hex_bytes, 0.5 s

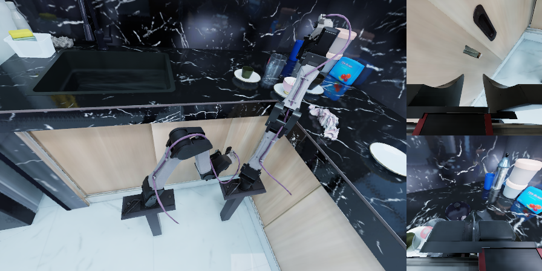R 508 246 860, 16 -3 99, 99 -4 -16, 0. L 148 799 574, 26 45 85, 61 61 -51, 49. Camera 416, 8 72 69, 99 -11 0

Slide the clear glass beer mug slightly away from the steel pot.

5D4836932853716840FFF8008008008008008006DC
